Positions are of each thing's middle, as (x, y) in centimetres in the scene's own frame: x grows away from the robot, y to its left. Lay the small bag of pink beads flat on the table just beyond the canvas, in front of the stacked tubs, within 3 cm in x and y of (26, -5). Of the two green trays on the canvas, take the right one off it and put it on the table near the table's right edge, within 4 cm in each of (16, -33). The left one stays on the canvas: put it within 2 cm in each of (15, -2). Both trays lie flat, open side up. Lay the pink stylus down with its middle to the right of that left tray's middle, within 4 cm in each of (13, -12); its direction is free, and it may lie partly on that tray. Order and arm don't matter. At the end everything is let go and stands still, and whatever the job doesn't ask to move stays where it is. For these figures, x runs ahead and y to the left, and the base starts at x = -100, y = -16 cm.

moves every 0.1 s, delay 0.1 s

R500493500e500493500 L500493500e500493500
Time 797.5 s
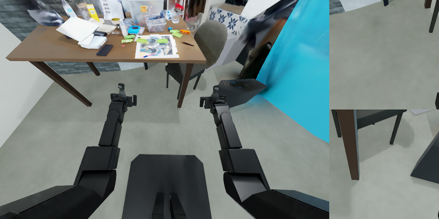C560 R578633346511555583599485497099e583608229 L441632349492552585599513501099e435608231

R500488499e500486499 L501486501e500486501
R500481499e500479499 L501479501e500479501
R500475499e500474500 L501474501e500474501
R500471499e501470500 L501469501e500470501
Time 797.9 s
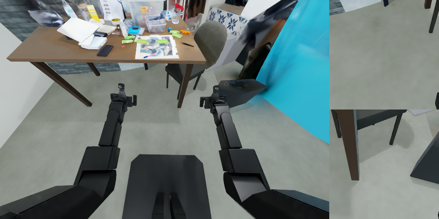C560 R577631349512555583599485496099e580606232 L440630353493552585599513500099e433606235

R500467499e501466500 L501465501e500466500
R500462500e500462500 L500462500e500462500
R499458501e500458500 L500459501e500458500
R500458501e500454500 L499459501e500454500
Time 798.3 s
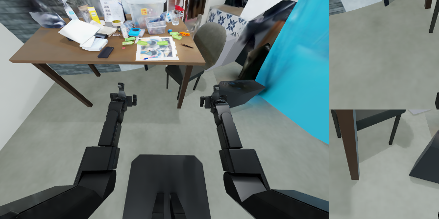C561 R573630348512556582599485496099e577606231 L436628351492553584599513501099e430606233

R499460500e498451499 L500459501e502450500
R499459500e497447499 L501459501e503447499
R498459501e496443499 L501459502e504443499
R498459501e495439498 L501458502e505439499
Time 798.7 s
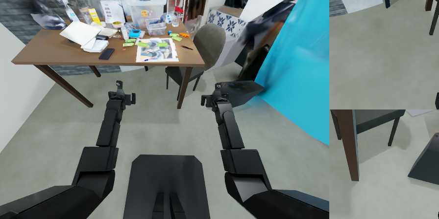C560 R577628349511556582599485496099e583607233 L440626352491553584599513502099e433607234

R498458501e494436498 L501457502e506436499
R498464502e493439498 L501463503e507439499
R499470503e492442498 L501470504e508442499
R499470502e491439498 L501469503e509439499
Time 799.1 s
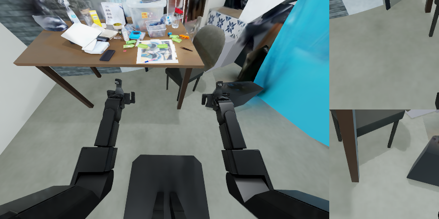C560 R575623349511555582599485497099e581605232 L437621351491553584599513502099e430605234

R499473501e491442498 L501472502e509442499
R499468501e491438498 L501467503e509438499
R499472501e491441498 L501471502e509441499
R499468502e491437498 L501467503e509437499
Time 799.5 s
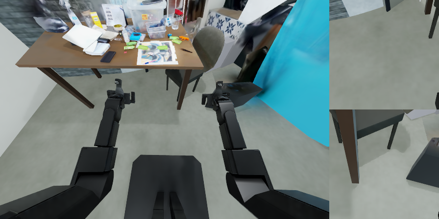C560 R575626347511556582599485497099e582608231 L437624349491553584599513503099e430608232

R499471502e491440498 L501470503e509440499
R499473502e491443498 L501473503e509443499
R499470501e491439498 L501470503e509439499
R499473501e491442498 L501472502e509442499
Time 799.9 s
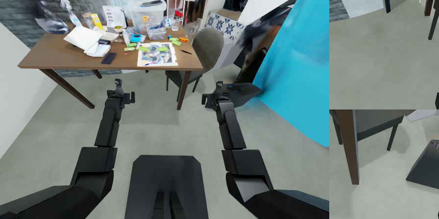C560 R581626350512555583599485496099e586608233 L443624353492553585599513501099e435608236

R499469501e491438498 L501467503e509438499
R499472501e491441498 L501471502e509441499
R499468502e491437498 L501467503e509437499
R499471501e491440498 L501470503e509440499
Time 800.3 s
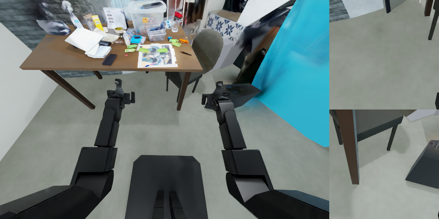C560 R574624349511556582599485496099e580606233 L436622352491553584599513502099e429606235

R499473502e491443498 L501473503e509443499
R499470502e491439498 L501469503e509439499
R499473501e491442498 L501472502e509442499
R499469501e491438498 L501467503e509438499
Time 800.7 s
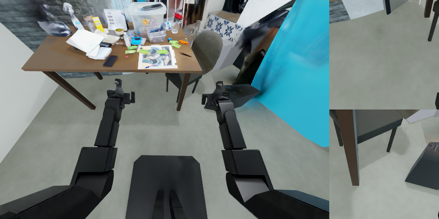C560 R574624347511555583599485496099e580607231 L436623350492553584599513502099e428607233

R499472501e491441498 L501471502e509441499
R499468502e491437498 L501467503e509437499
R499471501e491440498 L501471503e509440499
R499473502e491443498 L501473503e509443499
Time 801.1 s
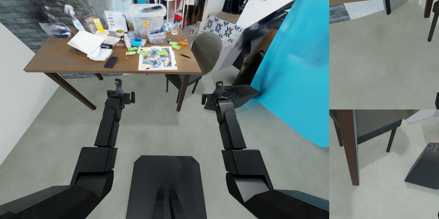C560 R575624348513556582599485495099e579606232 L437622353493553584599513500099e427606236

R499470502e491439498 L501469503e509439499
R500473501e491442498 L501471502e509442499
R499473501e491442498 L501472503e509442499
R499477501e491445498 L501476502e509445499
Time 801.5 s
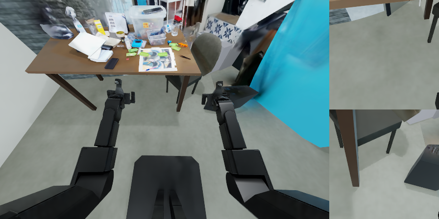C560 R574624347511555583599485497099e581607230 L437623349491553584599513502099e429607232

R499479501e491448498 L501478502e509448499
R500483500e492451498 L501482502e509451499
R501486499e492454498 L501484501e509454499
R500487499e492457498 L502483501e508457499
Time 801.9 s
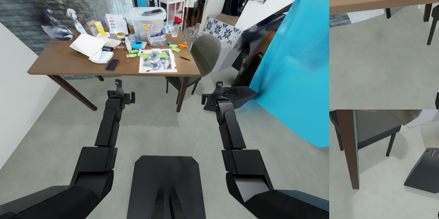C560 R574621349511554584599485496099e579603232 L436620352492552585599513501099e428603234

R500487499e493460498 L503483500e508460499
R500487499e493463499 L503484500e508463499
R501487498e494466498 L502484500e507466499
R501487498e495468498 L501485500e506468500
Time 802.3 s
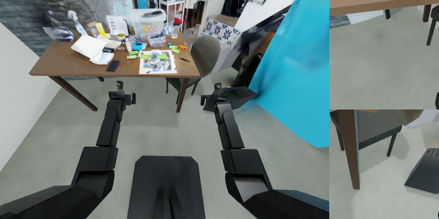C560 R572629345510554584599485498099e578608228 L435628348492552585599513501099e428608230

R502486498e496471499 L501484500e505471500
R502486498e497474499 L501485500e504474500
R501487498e497477499 L502484500e504477500
R501487498e498479500 L501484499e503479500
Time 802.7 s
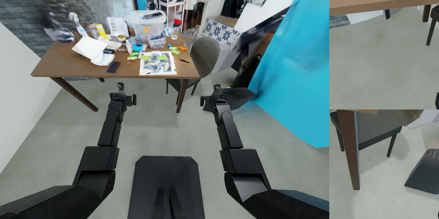C560 R574629349510554584599485497099e579606232 L437628352492552585599513501099e430606234

R501487499e499482500 L501485499e502482500
R501490499e499485500 L501487500e502485500
R501493499e499488500 L501490500e502488501
R501496498e499491499 L501493500e502491500
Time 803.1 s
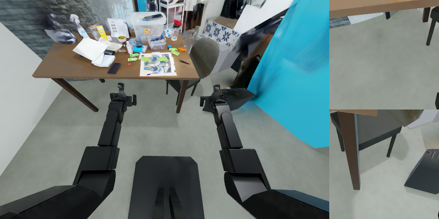C560 R575629345511554583599486496099e578605228 L438627350493552585599513500099e430605232

R501499498 L501496500
L501498501
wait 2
R509495491498500500500 L501492489
R517488483496500500500 L501485477498500499500
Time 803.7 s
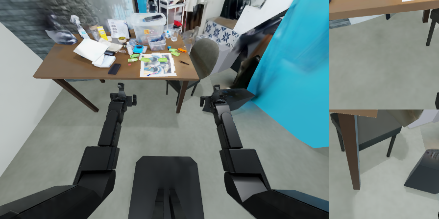C559 R575628346511555583599486497099e580603228 L438626349492553585599513501099e431604230

R529474473494500501500 L500473461498501497500
R538469464492501502500 L499466452498501496500
R544462461492501502500 L495458447499500497500
R542460460490500503500 L496454446499501496500
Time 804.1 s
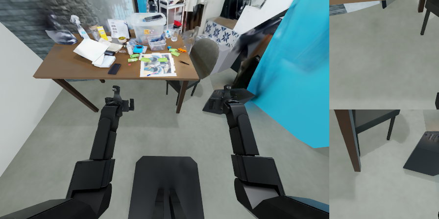C559 R585621334508567574600490498099e587601222 L438619333495559580600508500099e429604219

R542460463491501502500 L497455449499501497500
R539462466492501503500 L496457451499501498500
R531469469494501503500 L498463458500501497500
R529474472495501501500 L497467463501500499500
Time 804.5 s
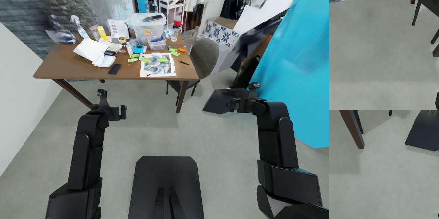C559 R600609320503578562600498498099e600595215 L437605313500564577600502498099e426601203

R521481477496500501500 L498475471500500499500
R519483482498500500500e527478484 L500479476
R509490489e521483489 L499487487
R505496493499499497500 L500494494
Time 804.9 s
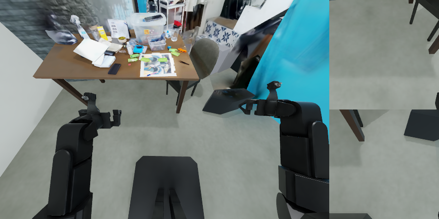C559 R608602312501581558600501497099e607590210 L436597302501564576600500499099e425598195

R496500498 L499497499
R495500498 L499498499
R495501498 L499498499
R495500498 L500498499
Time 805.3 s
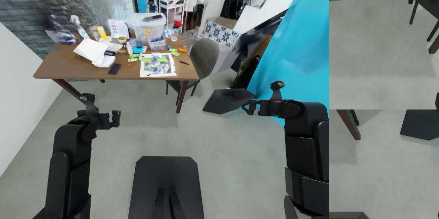C559 R609601311502581558600500497099e610588208 L436597302501564577600500499099e425598194

R495500498 L500498499
R495500498
R495500498
R496501498
R496501498
R498502498
R498501498
R498502498
R498501498
R498501498
R498501498
R498501499
R498501499
R498501499
R498501499
R498501499
R498501499
R498501499
hold
